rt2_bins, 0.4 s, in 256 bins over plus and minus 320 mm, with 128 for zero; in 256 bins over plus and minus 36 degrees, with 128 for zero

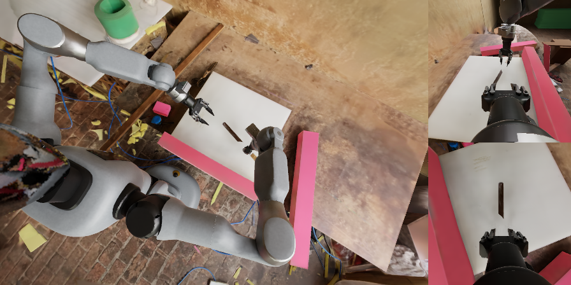R 419 -416 110, 7 15 -99, 91 -41 0, 45. L 436 -190 232, 0 -71 -71, -100 0 0, 55. Camera 140 -359 1072, 23 12 -97, 44 -90 0

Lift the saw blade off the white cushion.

0 128 128 124 128 128 128 144 128 128 128 128 128 128 118
